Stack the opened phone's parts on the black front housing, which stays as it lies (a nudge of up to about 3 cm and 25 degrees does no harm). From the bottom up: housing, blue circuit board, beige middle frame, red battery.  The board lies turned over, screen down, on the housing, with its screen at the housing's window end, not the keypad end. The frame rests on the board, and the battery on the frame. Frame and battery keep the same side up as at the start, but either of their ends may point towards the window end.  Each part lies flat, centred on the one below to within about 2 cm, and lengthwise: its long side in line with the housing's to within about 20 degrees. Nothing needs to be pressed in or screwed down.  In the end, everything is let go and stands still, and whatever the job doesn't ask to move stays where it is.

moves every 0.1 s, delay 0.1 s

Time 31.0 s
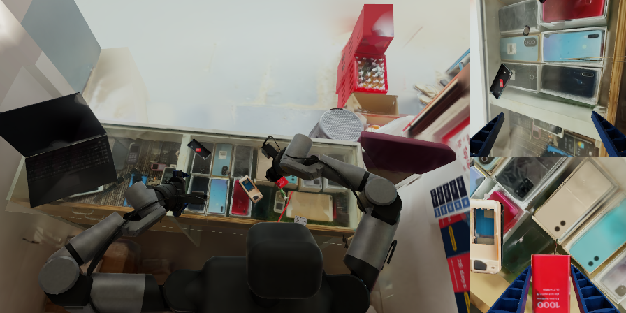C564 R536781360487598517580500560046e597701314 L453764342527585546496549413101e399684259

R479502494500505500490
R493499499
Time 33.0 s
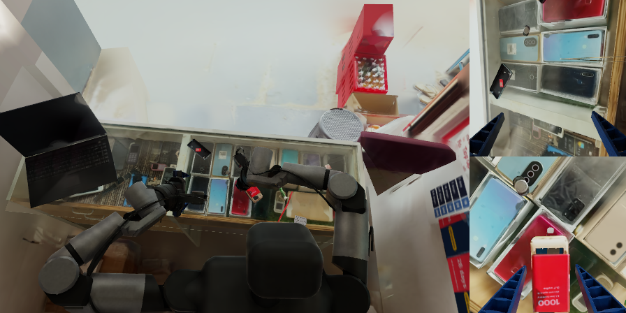C564 R512790356488598517582500557060e577706319 L453764342527585546496549413101e399684259

hold
hold
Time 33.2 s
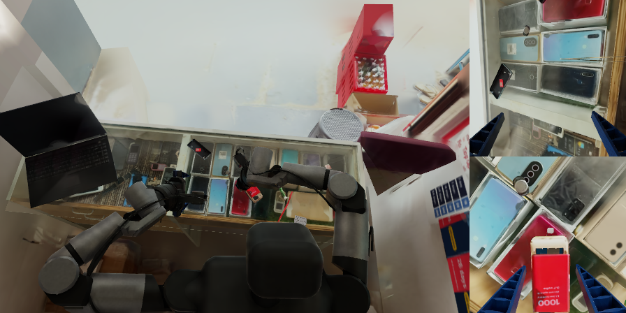C564 R512790356488598517582500557060e577706319 L453764342527585546496549413101e399684259

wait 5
R500492500
R500485500
R500475501
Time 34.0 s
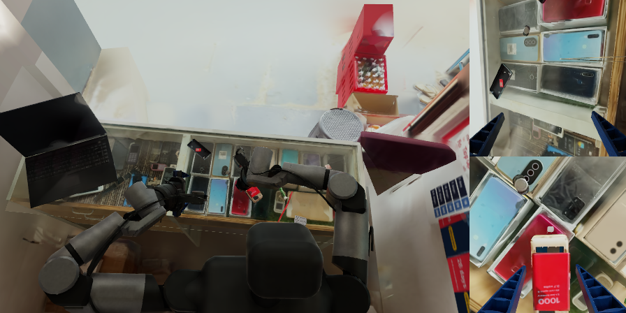C564 R512788355488598517582500557060e578705319 L453764342527585546496549413101e399684259

R501469500
R501465499501500500529
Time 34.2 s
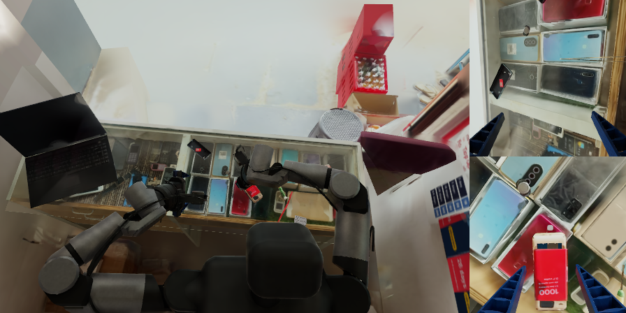C564 R513782355488598516582500557060e578702318 L453764342527585546496549413101e399684259

R501464498501500500529
R501466498501500501529
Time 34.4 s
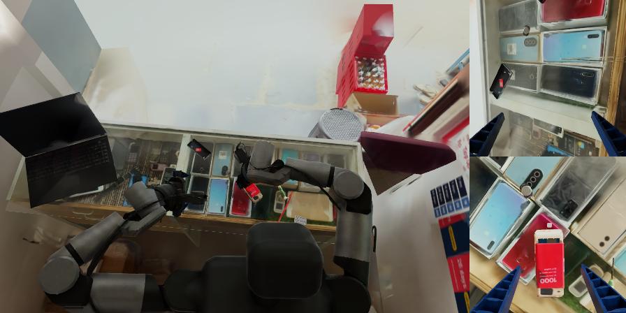C564 R513776354489598516582500557086e579699318 L453764342527585546496549413101e399684259

R502469498501500501515e504474495
R501482498501499500507e501481496
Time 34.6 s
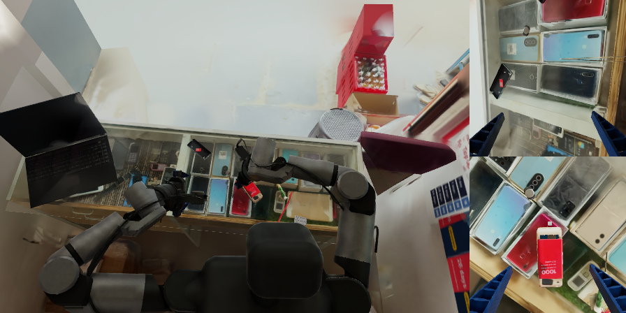C564 R513770353488598516582501557100e580695317 L453764342527585546496549413101e399684259

R501492502
hold
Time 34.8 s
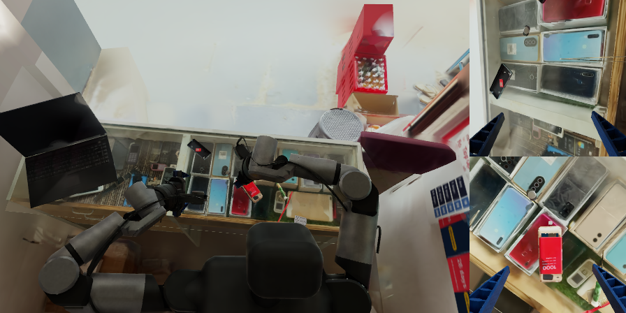C564 R513768354488598517582500558101e580692317 L453764342527585546496549413101e399684259

hold
hold
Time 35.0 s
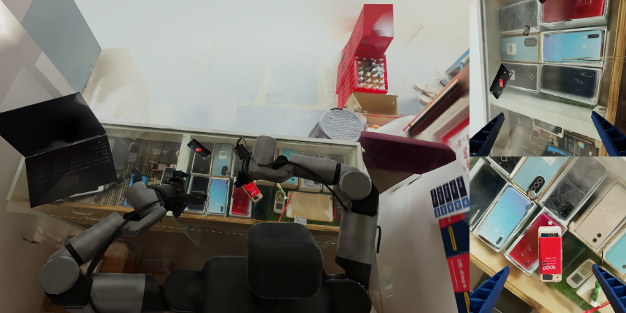C564 R513768354488598517582500558101e580692317 L453764342527585546496549413101e399684259

hold
hold
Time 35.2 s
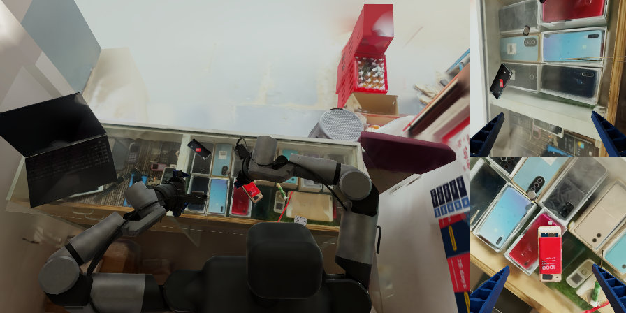C564 R513768354488598517582500558101e580692317 L453764342527585546496549413101e399684259

hold
hold
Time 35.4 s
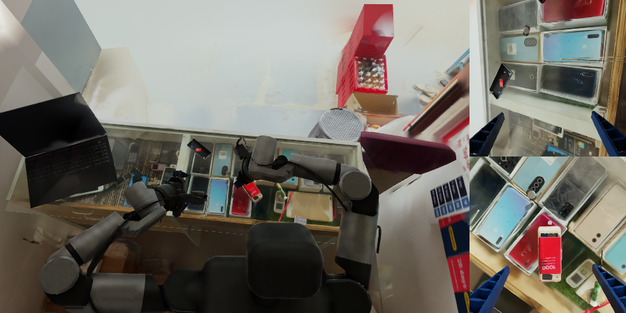C564 R513768354488598518582500558101e580692317 L453764342527585546496549413101e399684259

hold
hold
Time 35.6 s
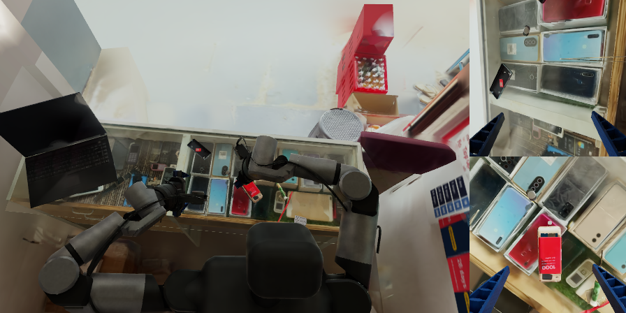C564 R513768354488598518582500558101e580692317 L453764342527585546496549413101e399684259

hold
hold
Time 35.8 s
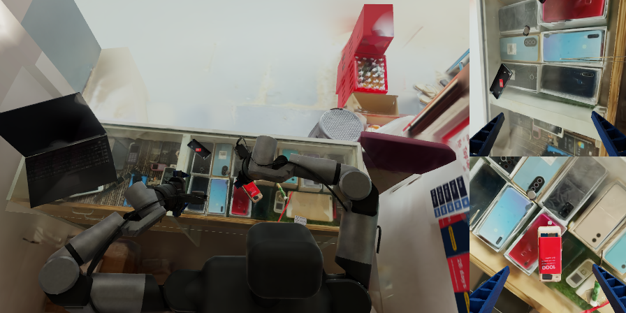C564 R513768354488598518582500558101e580692317 L453764342527585546496549413101e399684259

hold
hold
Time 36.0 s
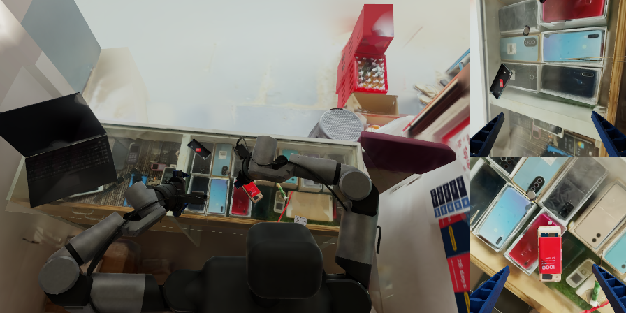C564 R513768354488598518582500558101e580692317 L453764342527585546496549413101e399684259

done
